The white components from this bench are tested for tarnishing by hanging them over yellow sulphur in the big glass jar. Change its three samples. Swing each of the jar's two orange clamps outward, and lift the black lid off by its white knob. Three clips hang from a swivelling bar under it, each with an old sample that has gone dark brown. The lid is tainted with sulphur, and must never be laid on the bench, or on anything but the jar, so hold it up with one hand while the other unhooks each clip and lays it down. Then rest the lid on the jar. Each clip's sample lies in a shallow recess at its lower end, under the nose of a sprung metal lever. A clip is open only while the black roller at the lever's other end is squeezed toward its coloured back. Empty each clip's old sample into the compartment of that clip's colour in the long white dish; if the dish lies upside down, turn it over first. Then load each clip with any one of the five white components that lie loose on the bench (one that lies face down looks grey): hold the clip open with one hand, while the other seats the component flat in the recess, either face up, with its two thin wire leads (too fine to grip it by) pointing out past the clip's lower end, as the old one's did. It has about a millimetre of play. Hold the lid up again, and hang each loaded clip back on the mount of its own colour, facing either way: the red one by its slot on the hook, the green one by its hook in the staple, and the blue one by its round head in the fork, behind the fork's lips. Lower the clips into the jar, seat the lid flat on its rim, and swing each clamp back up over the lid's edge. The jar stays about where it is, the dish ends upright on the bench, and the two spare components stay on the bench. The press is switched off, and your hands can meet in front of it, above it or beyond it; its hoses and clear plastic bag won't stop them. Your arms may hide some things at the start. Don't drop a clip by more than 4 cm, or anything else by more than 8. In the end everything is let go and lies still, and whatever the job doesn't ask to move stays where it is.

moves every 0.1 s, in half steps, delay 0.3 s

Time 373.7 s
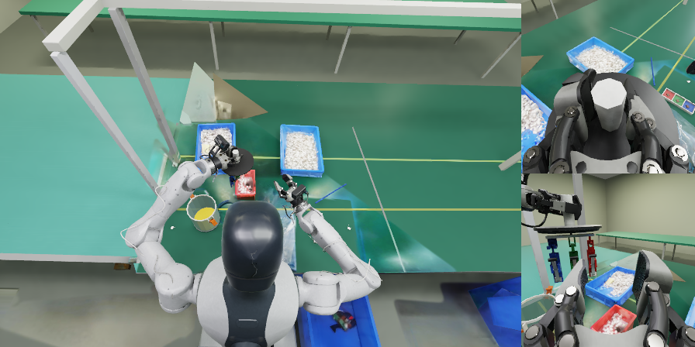C556 R529734399438461569574501567054e617765293 L485718420573522564566498425027e391740327

L477510492500492500490
L473514490500492500490
L473514488500492500490
L473514490500492502490
L475512490500494502490
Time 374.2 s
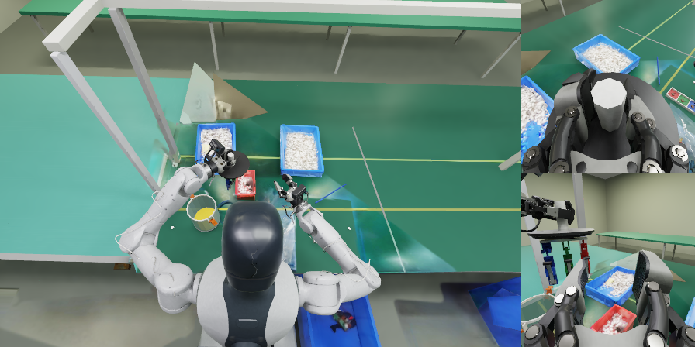C556 R529734399438461569574501567054e617765293 L479720418570522568570498429027e387741322

L475512490500494500490
L479510494500494500490
L481510492500494500490
L477510490502494500490
L473512490500492500490
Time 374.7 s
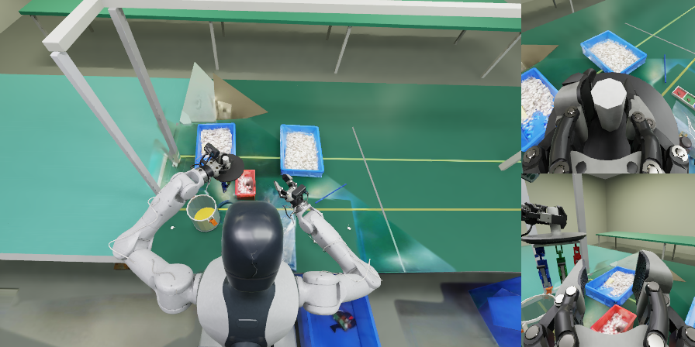C556 R529734399438461569574501567054e617765293 L473724416565522572574498433027e382741316

L473514490500492500490
L475512490500492500490
L473514490500492502490
L475514488500494502490
L481510492
